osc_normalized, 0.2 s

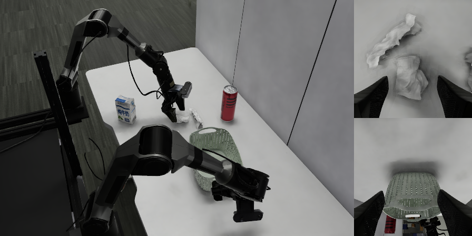R 376 -326 100, 12 55 -83, -98 19 -1, 79. L 377 112 37, 22 -24 -95, -72 -70 1, 71. Camera 20 -824 912, 26 70 -67, 93 -36 0

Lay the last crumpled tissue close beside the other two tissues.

[0.000, 0.000, 0.000, 0.000, 0.000, 0.000, -0.59, -0.167, -0.147, 0.152, 0.073, 0.061, -0.127, -0.44]
